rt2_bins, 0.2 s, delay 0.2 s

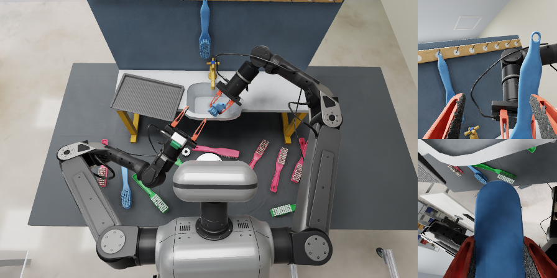R 452 -20 389, -40 59 -71, -54 -77 -34, 36. L 364 51 493, 67 -58 46, -49 -82 -30, 56. Camera -17 24 1172, 41 -2 -91, -2 -100 1

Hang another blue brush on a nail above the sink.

0 128 127 128 128 128 128 255 127 127 127 129 129 127 106
